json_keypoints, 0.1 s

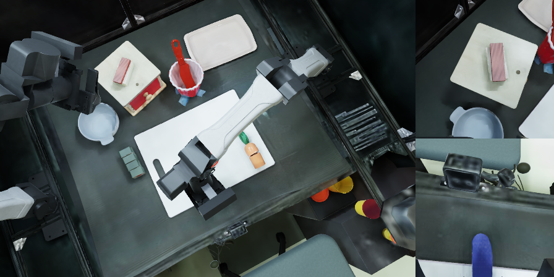R -187 34 31, -60 3 -80, -9 99 10, 40. L 157 185 211, 37 -41 -83, -75 -67 0, 74. Camera -194 26 852, 18 -10 -98, -47 -88 0
{"right": {"points": [-115.0, 30.0, 127.1, -184.4, 3.8, 28.2, -189.6, 63.3, 34.3]}, "left": {"points": [113.0, 234.9, 310.7, 122.3, 154.2, 210.7, 192.5, 216.7, 210.9]}}

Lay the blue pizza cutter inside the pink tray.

{"right": {"points": [-117.8, 30.3, 122.2, -186.6, 5.8, 22.4, -190.9, 65.4, 28.7]}, "left": {"points": [113.0, 235.0, 310.7, 122.3, 154.1, 210.8, 192.4, 216.8, 210.8]}}
